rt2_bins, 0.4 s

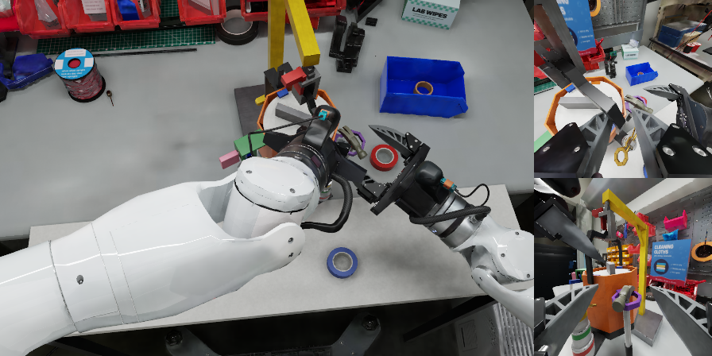R 467 -135 233, 70 70 15, 71 -70 0, 72. L 460 -78 268, 67 -38 -64, -49 -87 -1, 21. Camera 94 51 899, 44 -4 -90, -8 -100 0

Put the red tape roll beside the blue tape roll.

0 106 107 121 111 144 171 12 128 128 128 128 128 128 184
